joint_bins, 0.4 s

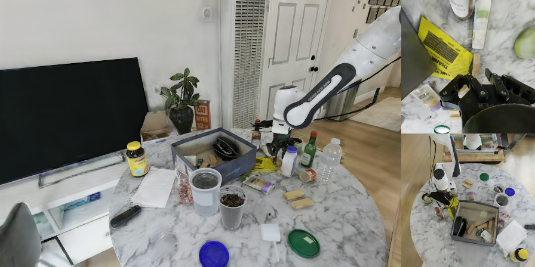R joints -47 47 26 -107 -35 145 -150, 568 -228 31, -3 -1 -100, -49 -87 2, 44. Camera 247 571 577, 66 -60 -45, -69 -72 -5

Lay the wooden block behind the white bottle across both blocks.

125 130 132 128 123 126 130 126
